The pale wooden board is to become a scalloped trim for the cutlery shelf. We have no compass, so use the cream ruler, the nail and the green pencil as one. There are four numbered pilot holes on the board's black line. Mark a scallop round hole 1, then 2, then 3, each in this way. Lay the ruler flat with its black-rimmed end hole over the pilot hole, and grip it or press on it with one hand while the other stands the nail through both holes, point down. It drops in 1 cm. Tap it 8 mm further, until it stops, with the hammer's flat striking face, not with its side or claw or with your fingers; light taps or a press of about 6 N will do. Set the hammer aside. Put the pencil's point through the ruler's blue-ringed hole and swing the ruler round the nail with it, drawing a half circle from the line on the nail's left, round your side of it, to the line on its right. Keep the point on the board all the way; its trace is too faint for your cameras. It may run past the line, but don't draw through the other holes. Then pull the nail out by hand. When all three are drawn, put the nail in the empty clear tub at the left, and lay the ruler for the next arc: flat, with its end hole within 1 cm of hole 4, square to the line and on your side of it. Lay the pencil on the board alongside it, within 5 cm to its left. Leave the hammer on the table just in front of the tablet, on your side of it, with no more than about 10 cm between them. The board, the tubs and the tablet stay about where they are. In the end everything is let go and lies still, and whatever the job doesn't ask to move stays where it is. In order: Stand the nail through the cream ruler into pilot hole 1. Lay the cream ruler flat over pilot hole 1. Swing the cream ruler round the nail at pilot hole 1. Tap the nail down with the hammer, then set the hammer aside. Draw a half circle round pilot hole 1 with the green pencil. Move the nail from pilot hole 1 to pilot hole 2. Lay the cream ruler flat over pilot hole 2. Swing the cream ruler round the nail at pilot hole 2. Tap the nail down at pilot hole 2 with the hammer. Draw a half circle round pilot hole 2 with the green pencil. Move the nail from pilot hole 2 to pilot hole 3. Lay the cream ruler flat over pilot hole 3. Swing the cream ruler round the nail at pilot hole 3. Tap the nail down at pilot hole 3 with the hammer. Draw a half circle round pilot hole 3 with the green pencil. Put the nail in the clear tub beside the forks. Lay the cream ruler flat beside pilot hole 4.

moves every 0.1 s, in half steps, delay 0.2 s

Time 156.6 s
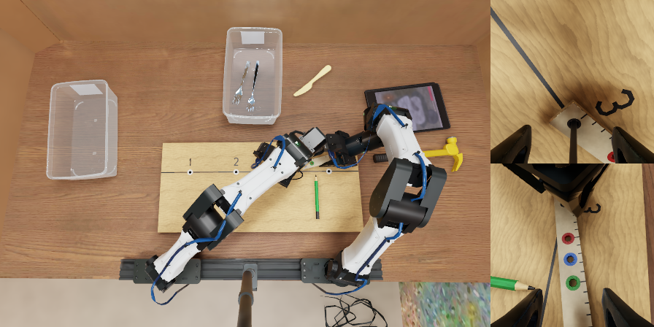C578 R555715299431570482484510598045 L528723291501600500551500586058

L494500509500498500464
L494500509500500500481
L493500508
L493500508
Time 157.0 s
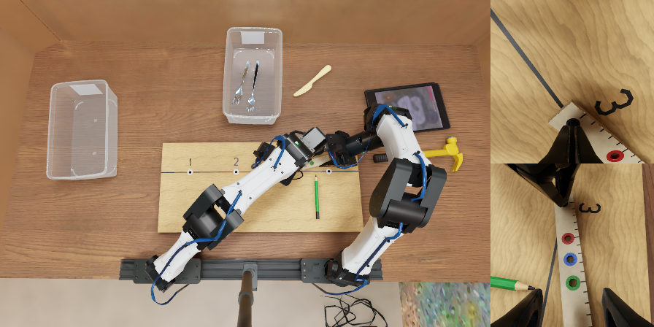C578 R555715299431570482484510598045 L528723292501600500551500586004

L493498508
L492496509
L494470505
L495442504
L479410508502496499497
L463394510502492496497
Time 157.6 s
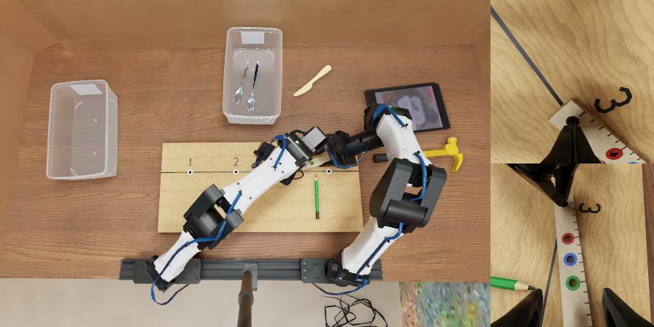C578 R555715299431570482484510598045 L528721292500600499551500586003

R488506494505496486500 L413406517502482496497
R476512488512492476500 L379408528507474492497
R454518469521486452500 L342424526507472492497
R438510454529484436500 L327446522507474492497
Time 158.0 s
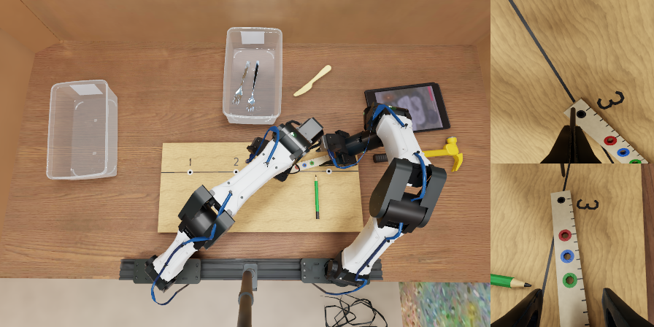C578 R555718300435574484483507598045 L517710294498600497544503590003

R448498461524488442500 L321466514505494494497
R474498472515498454500 L320472510506514491497
R500514490506506471500 L324472509512534489497
R509520498501506482500 L329472505515546486497
